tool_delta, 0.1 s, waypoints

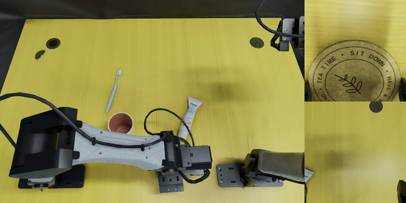R 352 411 360, -1 87 49, 100 1 0, 98. L 59 706 99, 9 100 1, 6 0 -100, 92. Camera 720, 0 90 43, 100 0 0

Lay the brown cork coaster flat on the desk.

R500500500 L494499459500499499497
